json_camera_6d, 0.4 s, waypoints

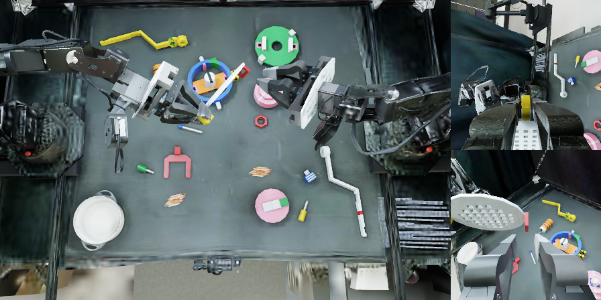R 73 -133 693, -84 -27 47, 50 -70 50, 21. L -36 -58 648, 85 45 29, -44 28 85, 10. Camera 990, 0 -24 -97
{"right": {"position": [0.073, -0.133, 0.693], "rotation": [-0.198, -0.658, -0.727, 0.501, -0.705, 0.502], "gripper": 0.021}, "left": {"position": [-0.036, -0.058, 0.648], "rotation": [-0.298, 0.849, -0.436, -0.443, 0.282, 0.851], "gripper": 0.010}}

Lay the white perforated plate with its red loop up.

{"right": {"position": [0.038, -0.146, 0.713], "rotation": [-0.213, -0.655, -0.724, 0.510, -0.707, 0.489], "gripper": 0.020}, "left": {"position": [-0.036, -0.058, 0.647], "rotation": [-0.299, 0.849, -0.436, -0.443, 0.282, 0.851], "gripper": 0.000}}
